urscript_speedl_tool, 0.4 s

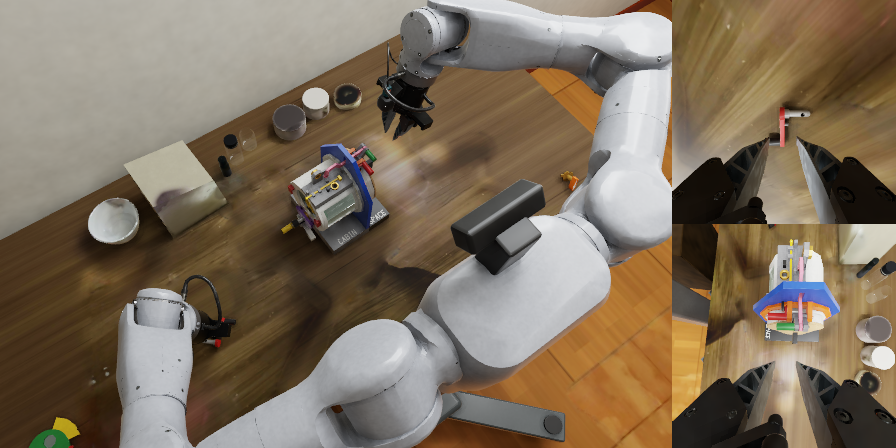R 115 878 612, -22 96 -16, -59 0 81, 23. L -264 1085 252, 17 97 16, -98 15 13, 31. Camera 1134, 0 91 42, 100 0 0

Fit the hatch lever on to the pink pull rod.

speedl(in_tool([0.000, 0.000, 0.000, 0.00, 0.00, 0.00]), a=5) # right
rq_move(181) # right
speedl(in_tool([-0.002, -0.001, 0.020, 0.00, 0.00, 0.00]), a=5) # left
rq_move(178) # left
